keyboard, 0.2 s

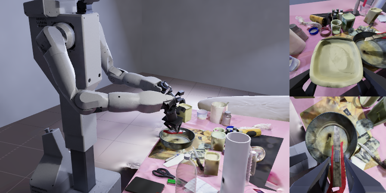R 174 778 1572, 24 93 29, 72 3 -69, 41. L 246 777 1843, 58 60 -55, -68 -1 -73, 83. Base. Camera 895, 0 34 94, 100 0 0

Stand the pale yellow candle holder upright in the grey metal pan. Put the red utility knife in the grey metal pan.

R> d3 f2 w5 k1 e2 j1 x41 L> a4 s1 e2 x41
